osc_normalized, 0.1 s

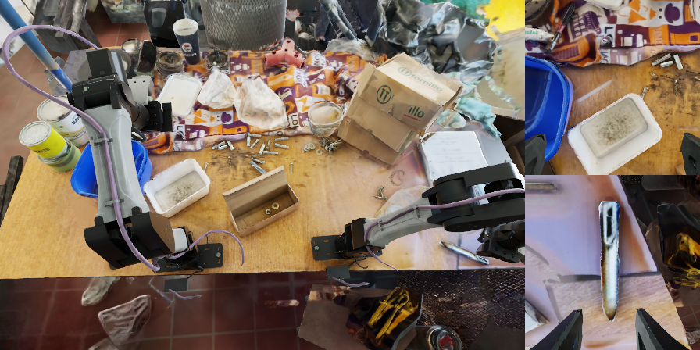R -38 -584 83, 0 0 -100, -87 49 0, 34. L 279 274 293, 45 -1 -89, 1 -100 2, 90. Camera -179 25 874, 45 -3 -89, -7 -100 0

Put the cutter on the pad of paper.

[0.000, -0.002, -0.053, 0.000, 0.000, 0.000, 0.24, 0.000, 0.000, 0.000, 0.000, 0.000, 0.000, -1.00]
